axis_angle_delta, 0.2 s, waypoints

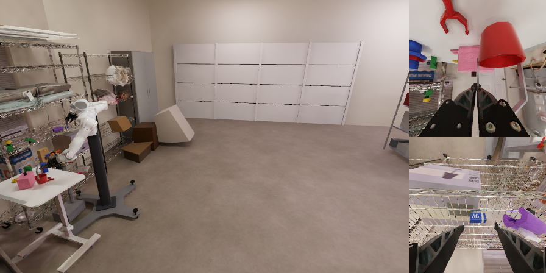R 304 -471 240, 47 -23 -85, 48 88 3, 65. L 339 546 131, 92 -7 -38, 8 100 2, 3. Camera -412 2536 1026, -32 -88 -35, -94 35 0

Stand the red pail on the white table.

right position: 0.0 0.0 0.0; rotation: -0.17 0.89 0.43 0.1; gripper: 6.6
left position: 1.4 3.2 -0.3; rotation: 0.22 0.00 0.98 2.0; gripper: 0.0
